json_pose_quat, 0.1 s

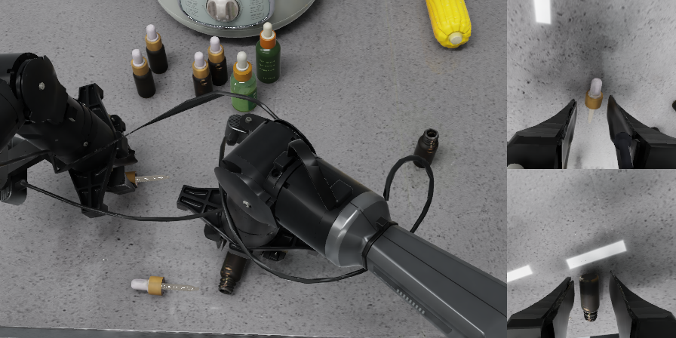R 315 18 34, 18 12 -98, -27 -95 -16, 35. L 394 161 36, 16 -25 -95, 98 15 13, 31. Camera 11 -15 690, 51 4 -86, 3 -100 -2
{"right": {"position": [0.315, 0.018, 0.034], "rotation": [0.070, -0.984, 0.142, -0.079], "gripper": 0.035}, "left": {"position": [0.394, 0.161, 0.036], "rotation": [0.144, 0.652, 0.743, -0.041], "gripper": 0.031}}

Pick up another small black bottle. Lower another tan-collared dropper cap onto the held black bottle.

{"right": {"position": [0.316, 0.022, 0.027], "rotation": [0.076, -0.983, 0.145, -0.083]}, "left": {"position": [0.397, 0.156, 0.025], "rotation": [0.149, 0.658, 0.737, -0.043], "gripper": 0.030}}
